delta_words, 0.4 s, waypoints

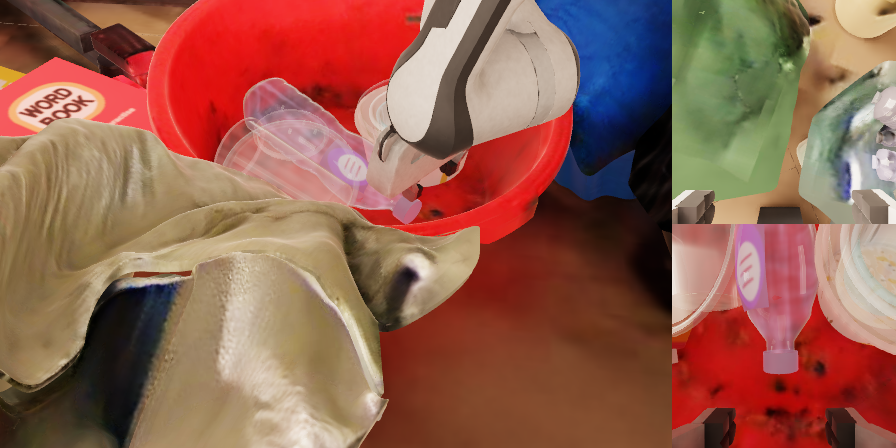R 114 659 798, -8 99 8, 71 0 70, 51. L -397 317 -293, -2 100 4, 51 -3 86, 77. Camera 781, 0 68 74, 100 -1 0

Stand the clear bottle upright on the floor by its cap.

R left 9 down 69 away 9 ccw 2 open 2 L open 1
